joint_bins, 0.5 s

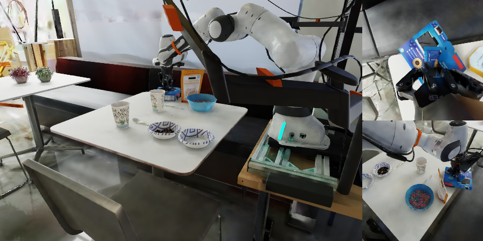R joints -19 61 -2 -60 -9 136 -93, 775 -310 66, 18 -21 -96, -96 18 -22, 40. Camera -62 979 464, 46 -81 -38, -87 -49 0

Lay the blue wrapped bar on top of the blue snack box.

127 129 129 129 126 127 129 1
